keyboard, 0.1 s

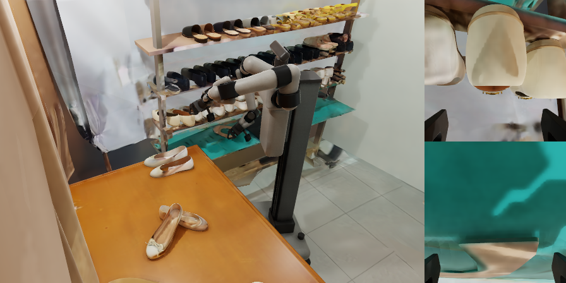R 132 1173 1793, -48 82 32, -55 0 -83, 77. L -103 876 1594, -52 72 45, -66 -1 -75, 64. Camera 1191, 0 56 83, 100 0 0

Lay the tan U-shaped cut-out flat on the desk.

-
